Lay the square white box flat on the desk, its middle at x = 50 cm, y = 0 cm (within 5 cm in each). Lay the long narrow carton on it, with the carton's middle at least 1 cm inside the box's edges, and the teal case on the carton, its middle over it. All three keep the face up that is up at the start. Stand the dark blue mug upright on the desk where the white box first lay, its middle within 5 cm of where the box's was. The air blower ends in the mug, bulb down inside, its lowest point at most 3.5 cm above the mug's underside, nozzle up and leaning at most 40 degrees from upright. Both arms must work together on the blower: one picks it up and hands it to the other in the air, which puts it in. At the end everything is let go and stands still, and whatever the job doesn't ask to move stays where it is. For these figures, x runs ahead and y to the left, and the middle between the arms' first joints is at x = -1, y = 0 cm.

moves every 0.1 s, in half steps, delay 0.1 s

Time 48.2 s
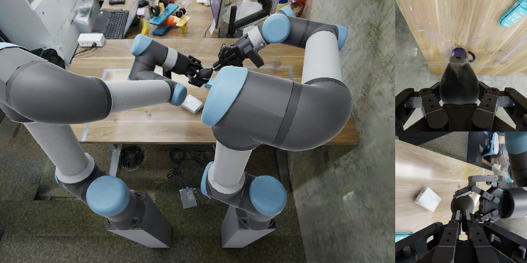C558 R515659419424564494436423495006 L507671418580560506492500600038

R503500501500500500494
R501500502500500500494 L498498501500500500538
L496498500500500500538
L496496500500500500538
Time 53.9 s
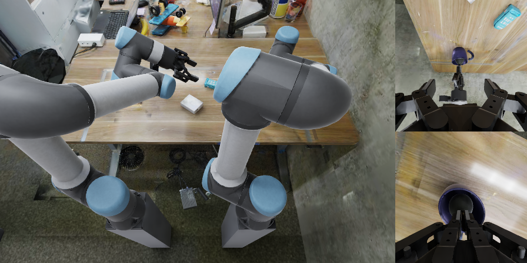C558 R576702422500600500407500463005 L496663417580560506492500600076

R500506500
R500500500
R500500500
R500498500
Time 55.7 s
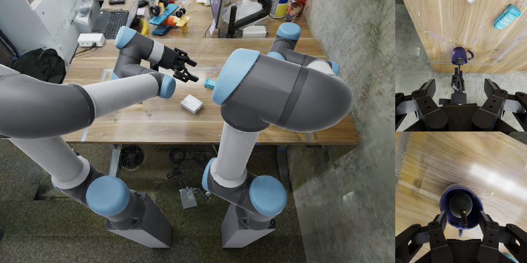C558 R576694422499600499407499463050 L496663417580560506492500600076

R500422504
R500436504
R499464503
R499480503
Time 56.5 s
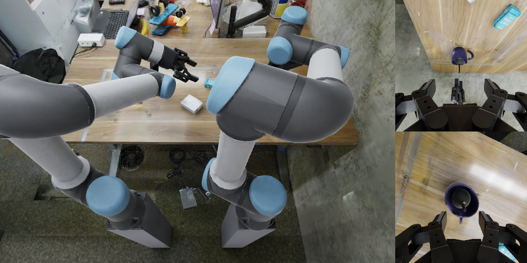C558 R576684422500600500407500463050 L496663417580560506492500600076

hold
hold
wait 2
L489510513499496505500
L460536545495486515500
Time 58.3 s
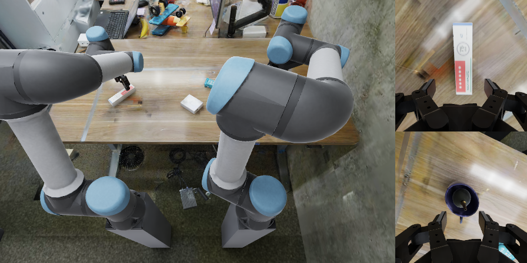C558 R576684422500600500407500463050 L399713446501600501427500569076

L489510497
L500506500
L501506502
L501506502
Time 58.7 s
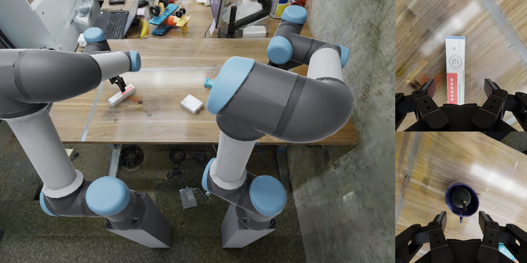C558 R576684422500600500407500463050 L397714446500600500427500568076

L501506502
L500506500
L500504500
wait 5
L502510496500502500484
L505516492500502500484
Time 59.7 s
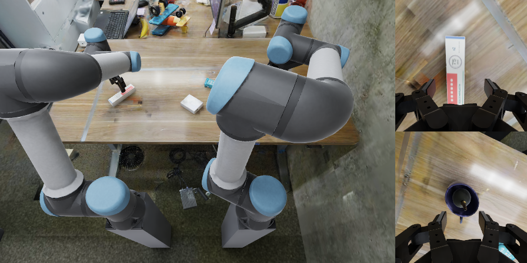C558 R576684422500600500407500463050 L397714446500600500427500568075

L505516492500500500485
L504516495
L504518495
L505520492
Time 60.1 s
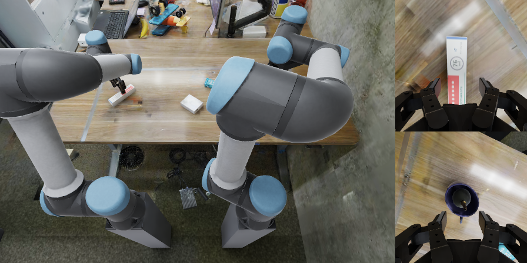C558 R576684422500600500407500463050 L398717445500600500427500568060

L505514492
L504514495
L503516498
L503518498
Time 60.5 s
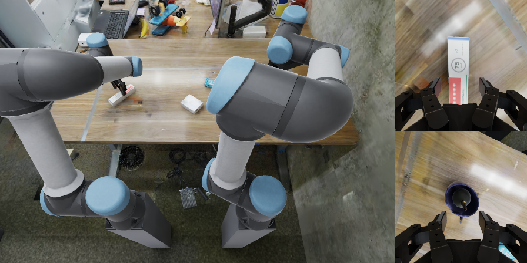C558 R576684422500600500407500463050 L398719444500600500427500568060

L502516496
L502514496
L502514496
L502510496
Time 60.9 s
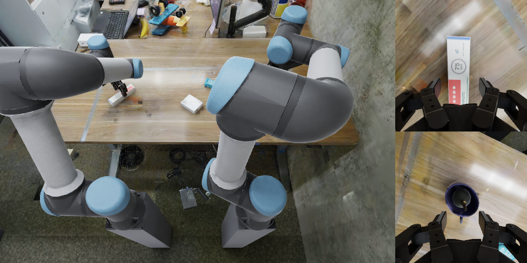C558 R576684422500600500407500463050 L398721444500600500427500568060

L502510496
L502510496
L503510498
L502508496
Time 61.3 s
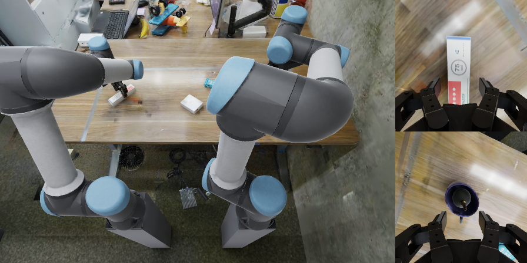C558 R576684422500600500407500463050 L398723444500600500427500568060

L503508498
L502508496
L502510499
L501508497
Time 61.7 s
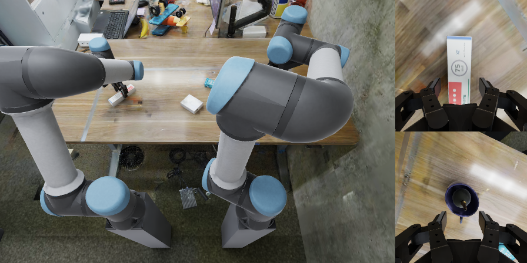C558 R576684422500600500407500463050 L398724444500600500427500568060

L502508499
L502508499
L502508499
L502508499
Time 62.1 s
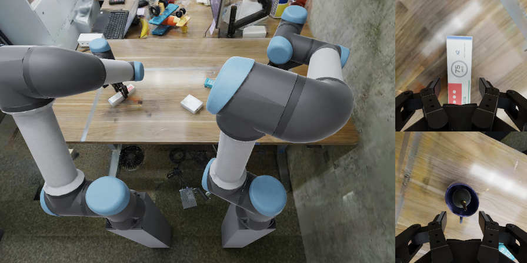C558 R576684422500600500407500463050 L398725444500600500427500568060

L501508497
L501508497
L501506497
L501504497
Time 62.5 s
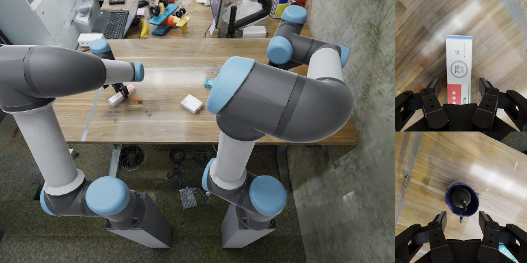C558 R576684422500600500407500463050 L398726444500600500427500568060

L501502497
hold
hold
hold
L502498499500502500462
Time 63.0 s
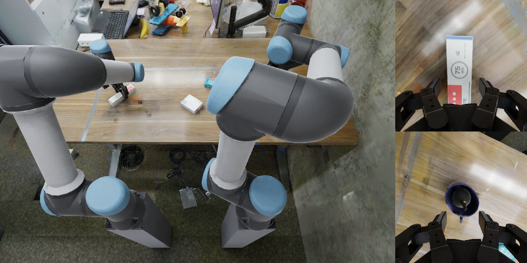C558 R576684422500600500407500463050 L398726444500600500427500568060

L502496499500502500462
L502494499500502500464
L500492500500500500480
L500490500500500500489
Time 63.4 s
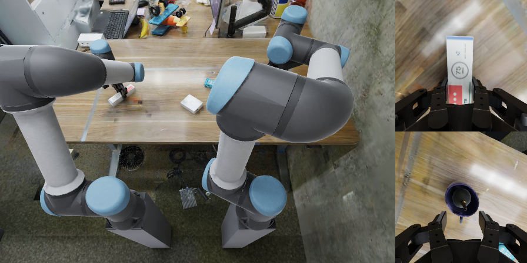C558 R576684422500600500407500463050 L398726444500600500427500569033

L501488502500500500489
L507468500500502500489
L512448500503504501490
L536432497503516501490
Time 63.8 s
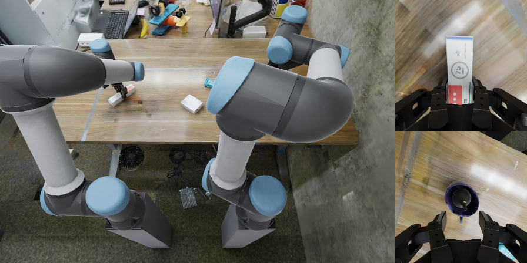C558 R576684422500600500407500463050 L399723443500600499428501569033

L558430495503526501490
L563440492502528499490
L551448495502522499490
L526468496502512499490
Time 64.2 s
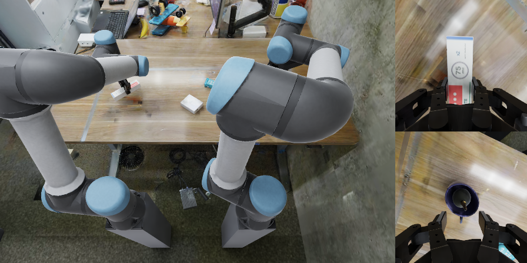C558 R576684422500600500407500463050 L409713442500600499439501579033

L512480500
L501490502
L502490503
L502490503
L501490502
L499490503
L499490503
L502490503
L501490502
L499490503
L499490503
L499490503
L499490503
L499490503
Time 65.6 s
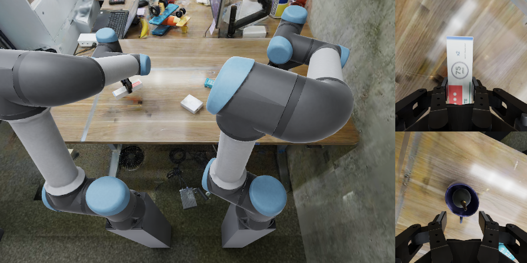C558 R576684422500600500407500463050 L410712441500600499441501581033

L499492503
L499496503
hold
hold
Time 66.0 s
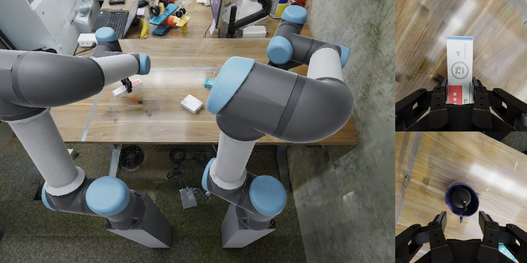C558 R576684422500600500407500463050 L410711442500600500441500581033

hold
L523500503500508500490
L583502506500532500490
L666506504500562500490
L738512492500588500490
L778516465500604500490
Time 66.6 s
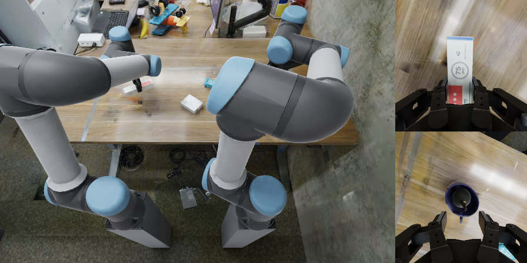C558 R576684422500600500407500463050 L435711442500600500469500595033

L783520439500608500490
L759522418498602501490
L707520417498584501490
L634518435498556501490
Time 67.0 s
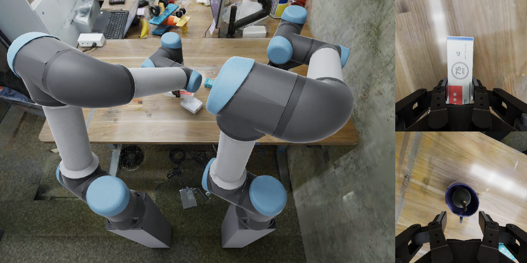C558 R576684422500600500407500463050 L483713430501600500533499594033

L557514468498524501490
L513512487499506503490
L499512494
L500512496
